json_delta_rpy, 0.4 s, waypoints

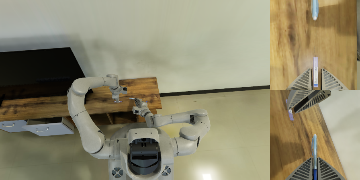R 493 21 48, 81 34 -47, 56 -27 78, 7. L 502 182 25, 0 0 -100, -100 0 0, 18. Camera -138 27 1264, 52 0 -86, -4 -100 -2

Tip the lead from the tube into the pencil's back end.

{"right": {"position": {"x": 1.1, "y": 11.4, "z": 1.9}, "rotation": {"roll": 1.8, "pitch": -0.2, "yaw": 0.0}, "grip": 0.01}, "left": {"position": {"x": 2.2, "y": -0.4, "z": -5.1}, "rotation": {"roll": -0.1, "pitch": -0.4, "yaw": 0.1}, "grip": 0.17}}
